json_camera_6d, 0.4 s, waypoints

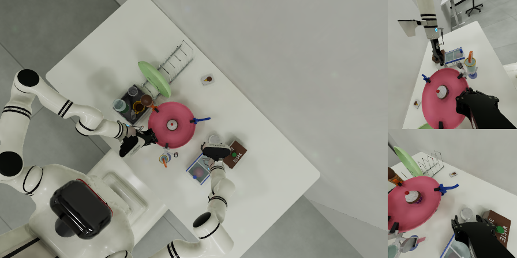R 81 73 1271, -2 -42 91, 100 7 6, 66. L -162 48 1231, 55 21 81, -69 66 30, 4. Camera 1354, 1 -7 -100
{"right": {"position": [0.081, 0.073, 1.271], "rotation": [0.093, -0.903, -0.420, 0.995, 0.074, 0.061], "gripper": 0.066}, "left": {"position": [-0.162, 0.048, 1.231], "rotation": [0.473, 0.723, -0.504, -0.689, 0.660, 0.300], "gripper": 0.004}}

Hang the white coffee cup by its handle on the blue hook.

{"right": {"position": [0.091, 0.071, 1.280], "rotation": [0.029, -0.903, -0.429, 0.999, 0.032, 0.000], "gripper": 0.067}, "left": {"position": [-0.162, 0.048, 1.231], "rotation": [0.473, 0.723, -0.504, -0.688, 0.660, 0.301], "gripper": 0.000}}
